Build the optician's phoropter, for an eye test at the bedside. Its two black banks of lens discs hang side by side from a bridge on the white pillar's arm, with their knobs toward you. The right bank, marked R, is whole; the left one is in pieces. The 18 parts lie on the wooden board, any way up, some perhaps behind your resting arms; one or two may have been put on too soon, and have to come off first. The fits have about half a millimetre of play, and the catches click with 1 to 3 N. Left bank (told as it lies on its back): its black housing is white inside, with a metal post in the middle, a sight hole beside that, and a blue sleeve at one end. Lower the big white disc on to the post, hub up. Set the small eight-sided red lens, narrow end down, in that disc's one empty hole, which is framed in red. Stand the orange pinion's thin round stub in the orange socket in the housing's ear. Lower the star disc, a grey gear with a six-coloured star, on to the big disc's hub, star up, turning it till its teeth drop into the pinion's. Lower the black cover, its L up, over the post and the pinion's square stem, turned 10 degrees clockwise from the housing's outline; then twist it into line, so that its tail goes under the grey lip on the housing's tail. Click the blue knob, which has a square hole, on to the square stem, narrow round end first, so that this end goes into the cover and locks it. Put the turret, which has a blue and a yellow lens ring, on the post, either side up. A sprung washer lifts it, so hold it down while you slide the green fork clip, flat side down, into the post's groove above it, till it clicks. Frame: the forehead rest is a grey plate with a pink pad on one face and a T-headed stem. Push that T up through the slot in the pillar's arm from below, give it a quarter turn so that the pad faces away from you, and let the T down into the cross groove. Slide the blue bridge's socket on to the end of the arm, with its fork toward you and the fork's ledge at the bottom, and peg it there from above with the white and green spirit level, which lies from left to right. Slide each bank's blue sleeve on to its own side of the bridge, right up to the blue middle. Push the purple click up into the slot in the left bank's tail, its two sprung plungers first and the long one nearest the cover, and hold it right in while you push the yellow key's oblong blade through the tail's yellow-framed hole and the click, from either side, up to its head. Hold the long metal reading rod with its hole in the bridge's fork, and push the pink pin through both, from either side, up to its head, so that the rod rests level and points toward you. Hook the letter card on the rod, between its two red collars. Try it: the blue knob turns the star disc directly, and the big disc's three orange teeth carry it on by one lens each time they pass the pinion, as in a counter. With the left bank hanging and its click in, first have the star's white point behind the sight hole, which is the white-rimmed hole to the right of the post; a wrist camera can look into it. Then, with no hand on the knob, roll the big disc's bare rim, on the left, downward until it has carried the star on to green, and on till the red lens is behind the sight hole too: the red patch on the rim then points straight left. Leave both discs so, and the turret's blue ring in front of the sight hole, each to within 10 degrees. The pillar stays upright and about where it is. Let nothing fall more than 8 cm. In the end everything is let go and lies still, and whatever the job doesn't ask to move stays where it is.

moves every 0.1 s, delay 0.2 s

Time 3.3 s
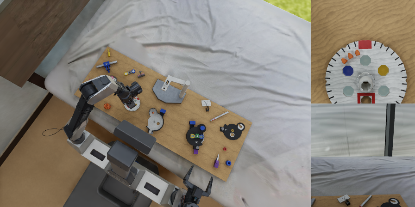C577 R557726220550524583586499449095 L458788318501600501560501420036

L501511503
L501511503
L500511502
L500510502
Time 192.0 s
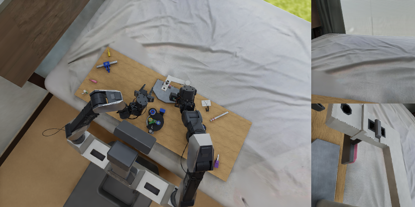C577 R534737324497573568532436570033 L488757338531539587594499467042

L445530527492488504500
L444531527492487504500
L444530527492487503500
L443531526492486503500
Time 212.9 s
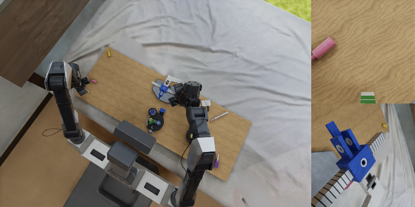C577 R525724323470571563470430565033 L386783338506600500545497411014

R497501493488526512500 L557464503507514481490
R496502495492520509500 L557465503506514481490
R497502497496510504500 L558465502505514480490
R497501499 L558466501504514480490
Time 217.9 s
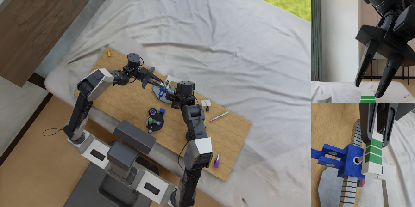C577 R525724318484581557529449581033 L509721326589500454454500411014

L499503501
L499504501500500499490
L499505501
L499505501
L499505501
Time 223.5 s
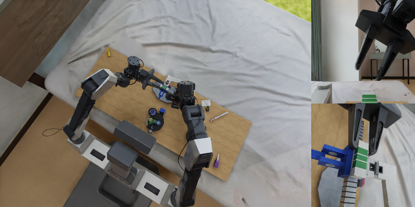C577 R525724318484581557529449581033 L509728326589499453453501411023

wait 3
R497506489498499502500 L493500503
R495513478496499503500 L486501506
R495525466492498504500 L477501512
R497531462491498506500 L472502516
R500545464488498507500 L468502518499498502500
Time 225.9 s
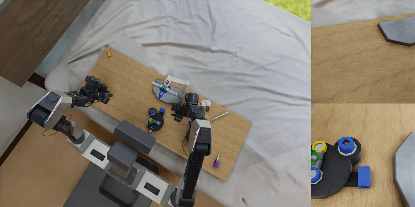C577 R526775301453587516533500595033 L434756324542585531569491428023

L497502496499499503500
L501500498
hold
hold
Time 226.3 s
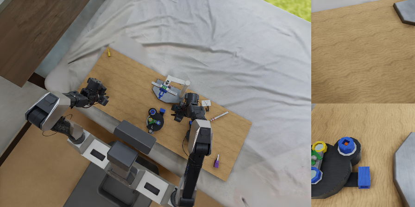C577 R526775301453587516533500595033 L429758322529590531573499432023

R495505494
R489510488
R484517480
R480520477
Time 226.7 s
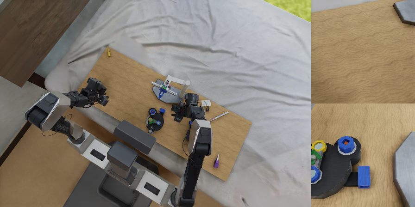C577 R526776300453587516533500594033 L429758322529591531573499432023

R484516481
R484517485
R483521490
R484518503
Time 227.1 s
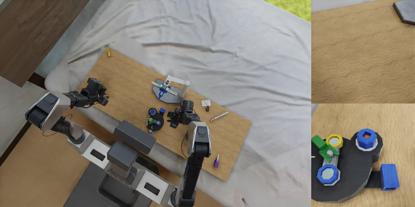C577 R520784293452586516533501594033 L429758322529591531573499432023

R487512518
R491509533
R493508532
R495508521
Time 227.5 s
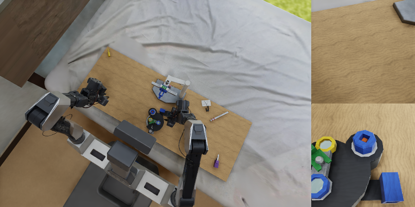C577 R516788297452586517533499594033 L429758322529591531573499432023

R493512513
R491514511
R492513508
R492513503
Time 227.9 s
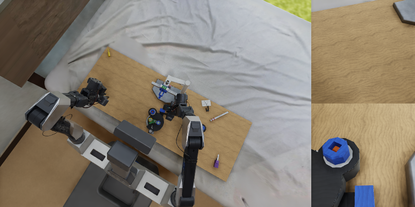C577 R514790306452586518533499594033 L429758322529591531573499432023

R493513500
R493512500
R493510501
R495507501
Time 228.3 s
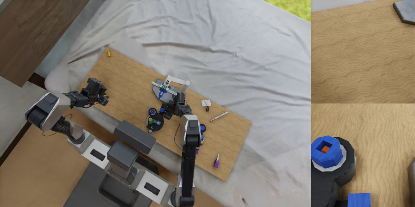C577 R512794307452586517533500594033 L429758322529591531573499432023

R495506501
R495507501
R494509501
R495507501
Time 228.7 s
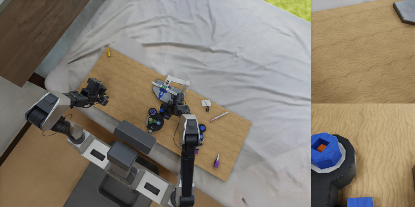C577 R511796308452586516533500594033 L429758322529591531573499432023

R496504500500500500467
R497502500500500500467
R498501501501500500479
R498501501501500500479
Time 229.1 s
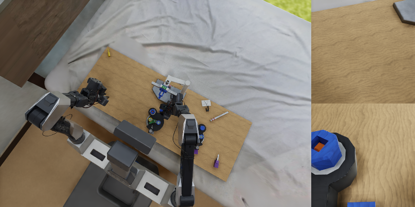C577 R510798308452586516533500594022 L429758322529591531573499432023

R498501502501500500479
R498501502
R498501501
R498501500
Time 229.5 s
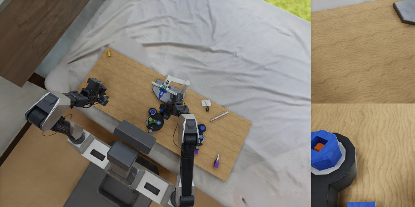C577 R510798308452586516533500594022 L429758322529591531573499432023

hold
hold
R503494500501501501490 L511504494497502496525
R508489500502502502490 L522508488494504492525
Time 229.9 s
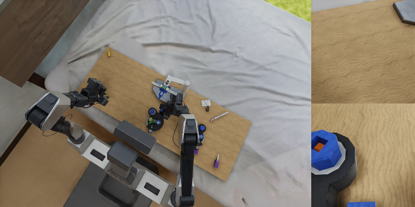C577 R510798308452586517533500594022 L429758322529591531573499432023

R518483498504504503490 L535513481491506487514
R526480494505505504490 L542516476488508485500
R537475492507507506490 L547518473486510485500
R542472492510509507490 L549520472484510485500
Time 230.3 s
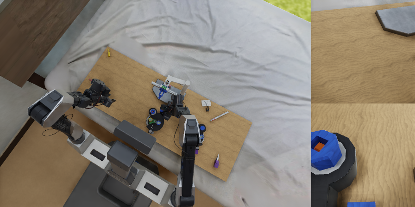C577 R510797307451585520534498594022 L437759319541588525570487430047

R545472492511509506490 L550521470483511485500
R545473491511509505490 L549522470482511487500
R544475490511508505490 L549523470482512488500
R544475490511508505490 L550523471482512488500
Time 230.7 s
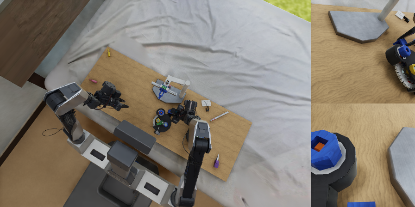C577 R525790304446576536545489589022 L460764309566575499551454428047

R544476490511508504490 L550524470481513489500
R543476490512507503490 L549524470480514491500
R533476494509503498490 L549524471480514492500
R524477498506500494490 L549523472481514492500
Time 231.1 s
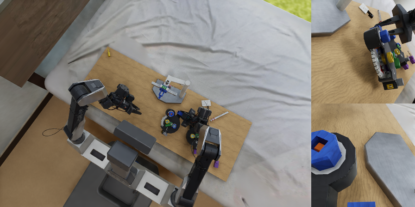C577 R540783301446566552553479582022 L480769298577557470528429436047

R504476505503494490490 L547523472481514493500
R489476510500489486490 L545523473482514494500
R479478512498487487490 L536521477486512496500
R477479513498487489490 L529519480489510498500
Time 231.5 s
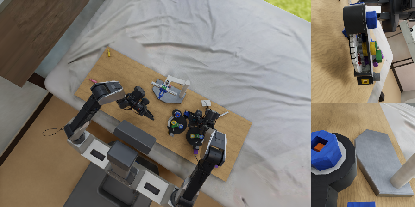C577 R548778300453570554548469582022 L500774289575535444506412453047

R486485507499493495490 L515513488493506500500
R494489503 L504509494497502500500
R499494499 L499505498
R501494499
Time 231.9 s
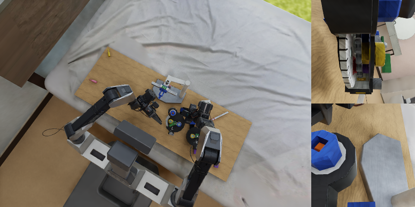C577 R541774304456577546532466588022 L510778283570524432498407464047

R501494498 L498502500
R501494498
R501495499
R501497499
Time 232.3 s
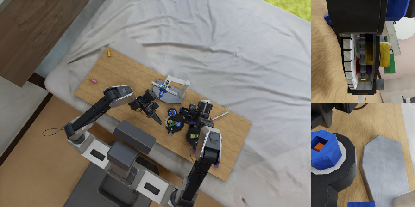C577 R540774304455577546532466589022 L510779283569524432498406465047

hold
hold
hold
hold
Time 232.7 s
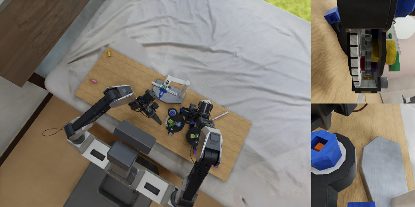C577 R541773304455576546532466588022 L509779283569524432498406465047

hold
L506500500
L512500501
L516501499501500500500
L518502495
L517503490
L514504488
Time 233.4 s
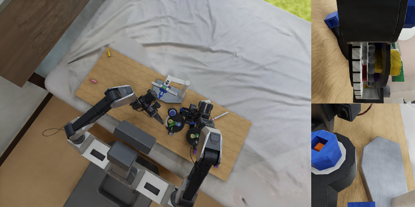C577 R541772304454576546532466588022 L513780283570524432498406465047

L509504490
L508503492
L508502493
L508501493
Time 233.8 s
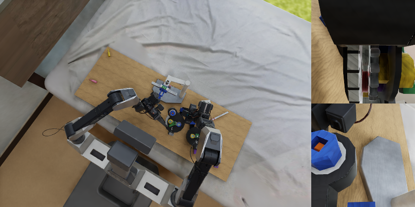C577 R541772304454576546532466588022 L518781280569524432499406466047

L507501494
L507501494
L507502494
L506501495
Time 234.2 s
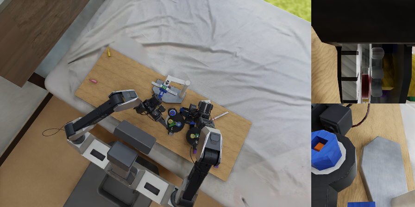C577 R541772304454576546532466588022 L520782278569524432499406466047

L504501497501500500460
L503500499501500500460
L502500500501500500465
L502500500501500500464
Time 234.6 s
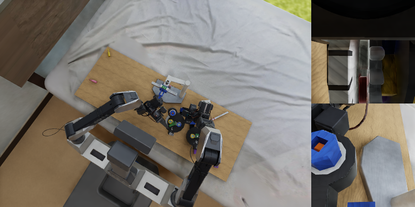C577 R541773304455576546532466588022 L521782276569524432498406466036

L502500500501500500465
hold
hold
hold
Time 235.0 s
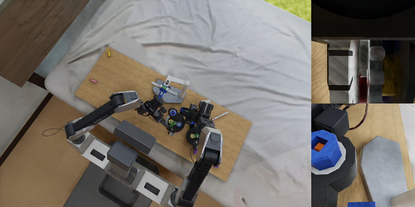C577 R541772304455576546532466588022 L522782276569524432499406465036

hold
R500500500500500499514
R500500500500500499508
R500500500500500500505
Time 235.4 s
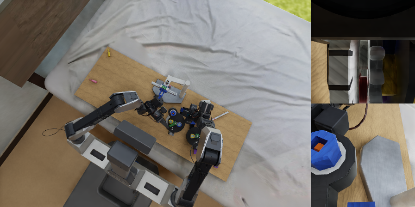C577 R541772304455576546532466588022 L522782276569524432499406465036

R499502500 L500494500
R500502501 L501494501
R500502501 L501494501
L501495501
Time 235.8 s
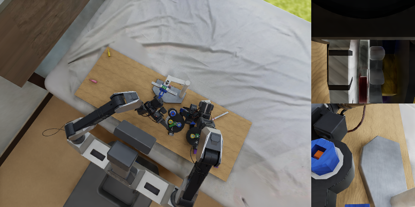C577 R541772303455576546533466588029 L521784276569527432501406465036

R504495497 L501496501
R508490493 L501498501
R512484488
R515479486
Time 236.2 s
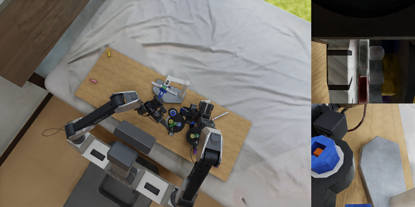C577 R541772304455576546533466588029 L522783276569525432500406465036

R514480487
R511482490
R507490493
R504496497
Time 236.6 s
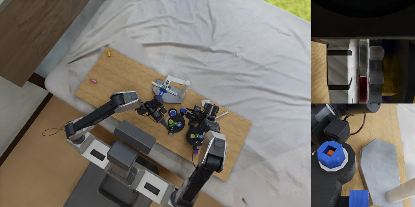C577 R545764299454576546532465588029 L522783276569525432499406465036

R501500498
R500501498
R500501498
R500501498
R500500498
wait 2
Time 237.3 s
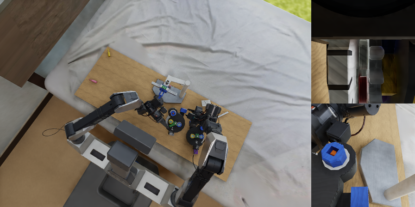C577 R547763298455576546532466588029 L522783276569525432499406465036

hold
R493494499496506504500 L492500507503500498490
R485488497492511509500 L485500515506501496490
R470480498487519515500 L475500523509502495490
R458475500483526520500 L469501529511501495490
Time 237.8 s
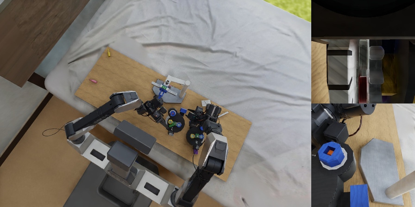C577 R546762298454576546540471587029 L520782276568525432496408462036

R447473502481529523500 L464499529511501495490
R444472503479531525500 L461498528511502494490
R442472506478530526500 L459496526511502493490
R443472509478530527500 L458494525511502493490
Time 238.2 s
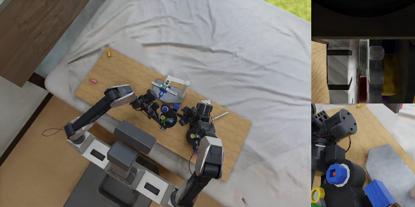C577 R533755297451575545573506569029 L510783284568530433487415449036

R445474517477530527500 L457492521510502493490
R447477522476528526500 L457491518510501493490
R449478529474527526500 L459490518510501493490
R449484531471527526500 L462490519509501493490
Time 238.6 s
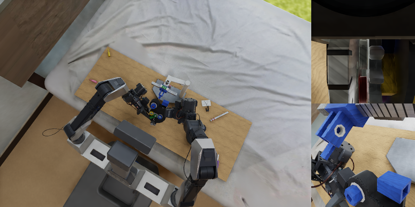C577 R513744301444569546582555517029 L495781293568533435473429435036

R451484533472526525500 L470492527509501492490
R453486531473524524500 L476495533508500492490
R461490525478519519500 L483495541507499492490
R467495520483514515500 L486495545507499492490
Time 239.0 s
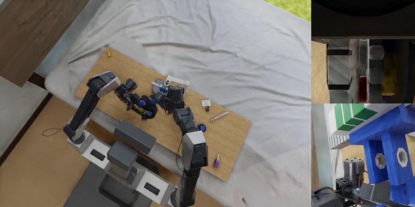C577 R493732314437563544544577453029 L480777301570534437460447425036

R480501511490507508500 L486494544507498493490
R490504504497501502500 L484493543506497493490
R497505500 L481489540506497493490
R498503500 L480488540506497493490
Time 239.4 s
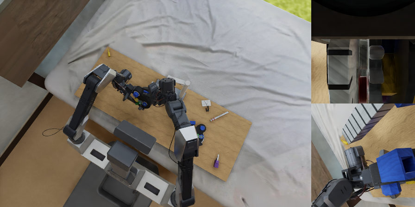C577 R484729321433560544520571433029 L475773317574533442452466419036

R498502500 L479485538506496493490
R498502500 L478484537506495493490
R498502500 L477482533506495493490
R498501499 L477482531505494493490
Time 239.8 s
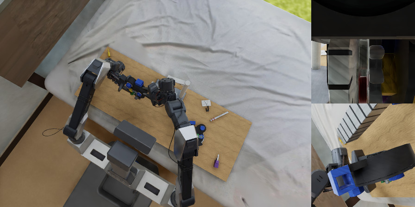C577 R484729321433560543520571433029 L468766332579530447449485415036

L480485525503495495490
L483489519502495497490
L490497510499497499490
L495501503497498501490
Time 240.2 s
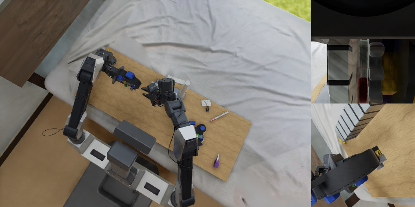C577 R483730321433560543520571432029 L461758343585527454452501412036

L498504500496499501490
L499503499496499501490
L499503498496499501490
L499503498497499501490
